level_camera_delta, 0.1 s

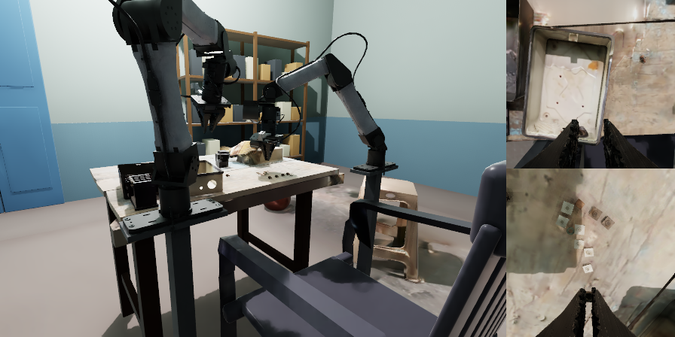R 56 189 999, -2 100 1, -88 -3 48, 8. L -137 60 795, -21 93 30, 84 1 54, 22. Camera 245, 0 23 97, 100 0 0

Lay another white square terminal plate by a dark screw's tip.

R517491479500472497492 L500500500500500500499
